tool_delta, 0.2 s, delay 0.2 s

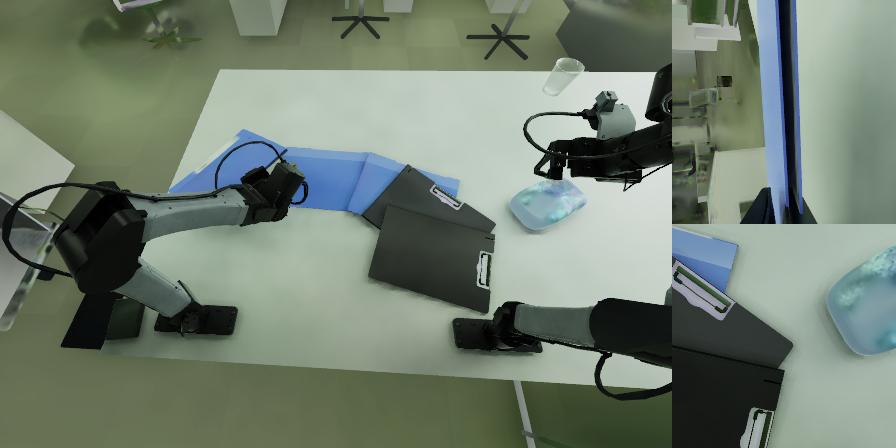R 442 424 338, 3 89 45, 100 1 -7, 98. L -234 582 461, -47 34 81, 28 93 -23, 7. Camera 727, -2 89 47, 100 2 0

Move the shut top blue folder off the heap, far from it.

L429502542500451498493
